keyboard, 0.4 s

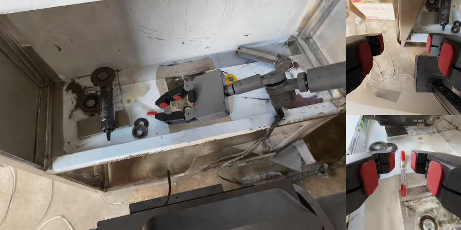R -55 809 403, -84 54 0, 0 0 100, 46. L -477 498 97, -2 94 33, 98 -5 20, 106. Camera 840, 0 90 43, 100 0 0

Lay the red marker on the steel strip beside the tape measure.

R> a1 f7 w1 x35
